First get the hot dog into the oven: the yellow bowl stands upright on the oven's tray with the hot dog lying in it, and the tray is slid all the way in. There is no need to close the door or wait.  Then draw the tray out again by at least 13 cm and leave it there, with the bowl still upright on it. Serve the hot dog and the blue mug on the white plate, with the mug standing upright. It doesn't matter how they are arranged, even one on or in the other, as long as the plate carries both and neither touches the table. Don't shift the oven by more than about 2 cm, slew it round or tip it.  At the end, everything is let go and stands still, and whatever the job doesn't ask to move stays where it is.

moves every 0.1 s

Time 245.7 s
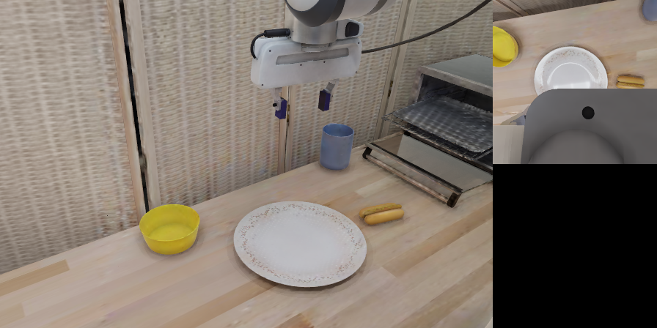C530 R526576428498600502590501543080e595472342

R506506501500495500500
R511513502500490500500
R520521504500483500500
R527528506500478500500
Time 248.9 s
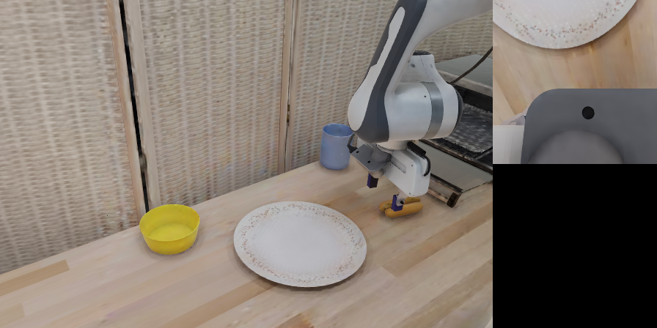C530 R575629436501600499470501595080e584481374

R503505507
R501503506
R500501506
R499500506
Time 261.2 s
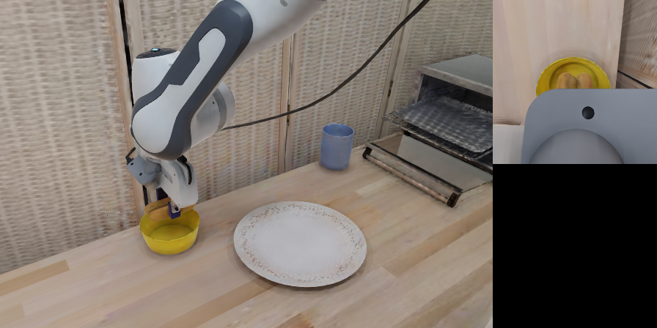C530 R463625419498600498444500583045e545500373

R500501500502501497500
R500501500501501497500
R501501501501501497500
R501501501501501498500
R501501501502501498500
R501510501502501498500
R501519501502501498500
R500527501502501498500
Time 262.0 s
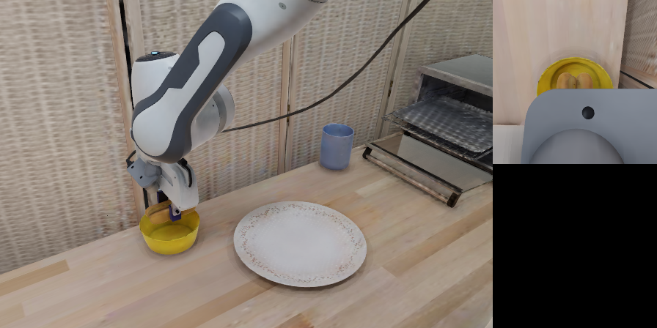C530 R463627419499600498444501583045e545501373

R499530502
R498526503
R497522504
R497517504502502499500
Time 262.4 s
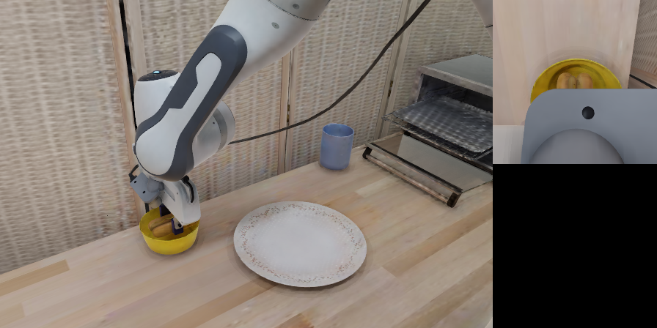C530 R463635418500600498444502583045e542505375

R497513504502502499500
R497512504503502499500
R497510504503501500500
R498509504
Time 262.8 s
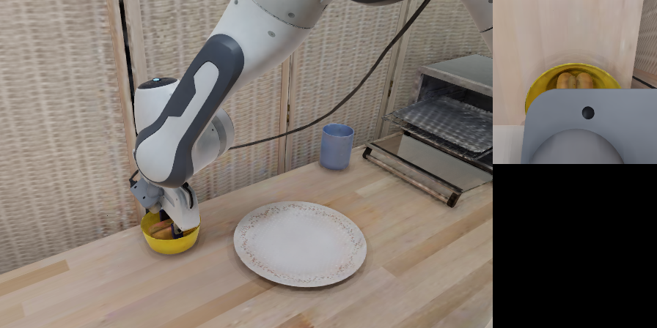C530 R463638418500600498444502583045e541507376

R498508503
R499508503
R499508503
R499506503502501499514
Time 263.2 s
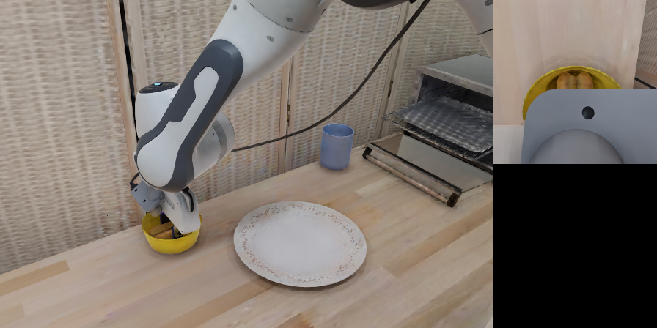C530 R463639418499600498444502583048e540508376

R499505503502501499514
R498503504502501499508
R499502503
R499502503
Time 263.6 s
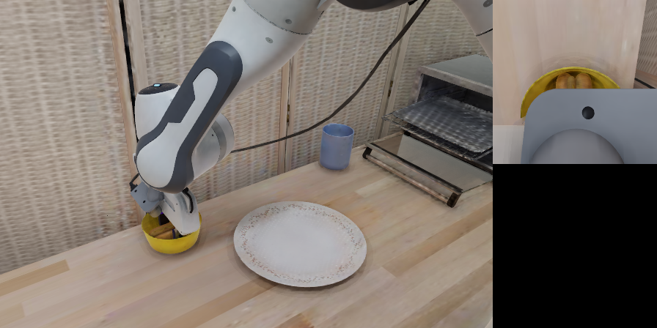C530 R463640419499600498444502583058e540508376

R500502503
R500502503
R500502503
R500502503
R500502502
R500502502
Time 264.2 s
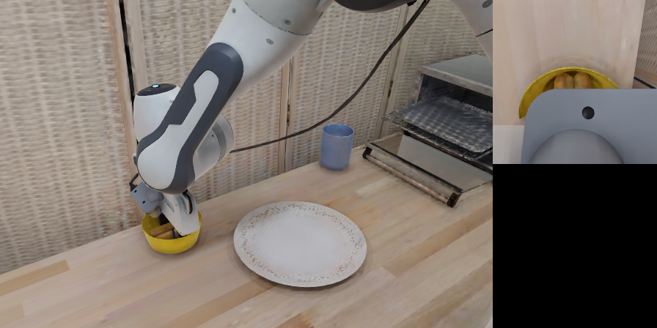C530 R463640419500600499445501583058e540509376

hold
hold
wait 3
R500488500
R500477500
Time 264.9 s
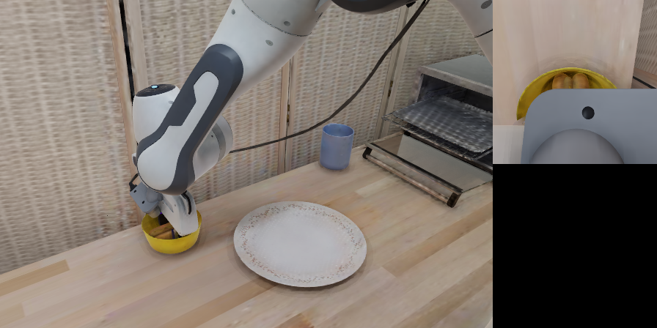C530 R462640419500600500445500584058e540508376

R502464498501500500500
R505454495
R514459483505500502495
R523468471509500505495
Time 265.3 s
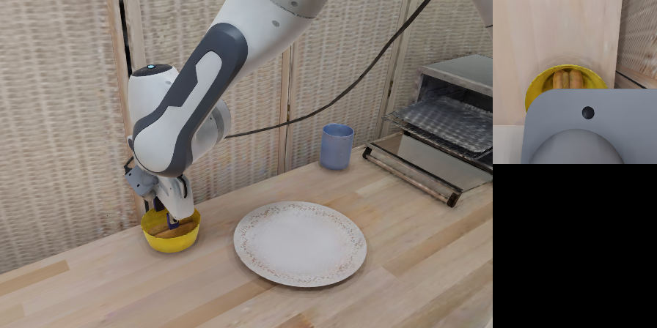C530 R461630420498600503445496584055e542504374

R531481459512500507492
R535491454513500508492
R531493463510500506492
R526501473507500504492
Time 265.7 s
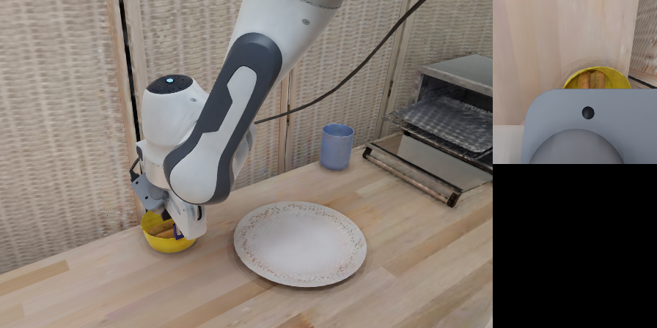C530 R466630410491598515446482582043e545497366

R521505483505500504492
R516505491504501503492
R512508495503501502492
R507509498502500501493
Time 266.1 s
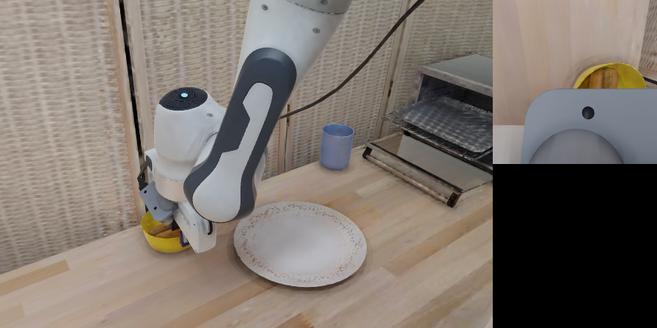C530 R470632408488598519446478582031e544497363

R504511499
R503510500
R502509501
R500508501
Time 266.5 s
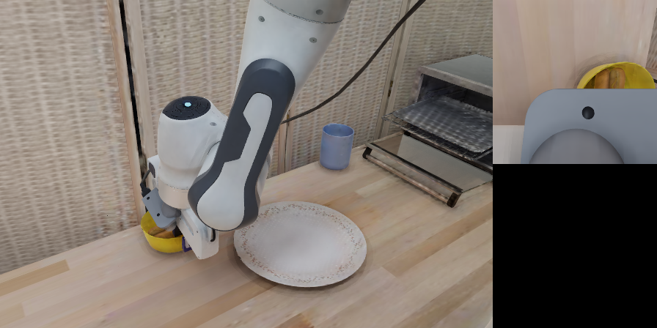C530 R470635408488598519446478581029e542498364

R499508502
R498508502
R498507502
R498504502
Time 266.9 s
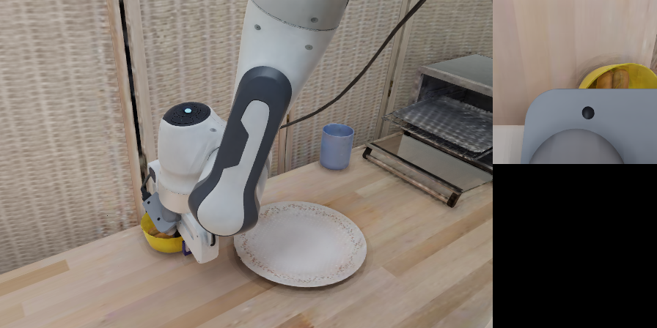C530 R470638408488598519446478581029e541500364

R499502502
R499500501
hold
hold
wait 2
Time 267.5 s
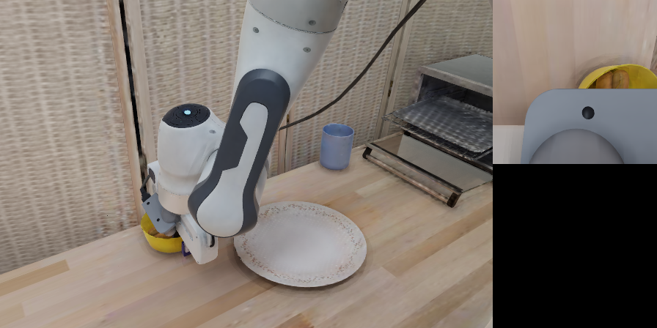C530 R470638408488597519446478581029e540500364

hold
hold
hold
hold
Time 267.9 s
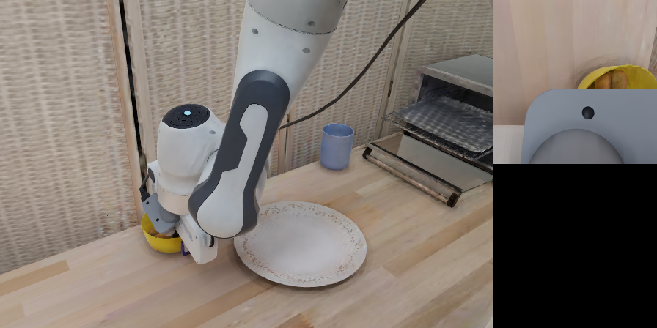C530 R470638408488597520446477581029e540501364

hold
hold
hold
R502499499499500500472
R502499499499500500472
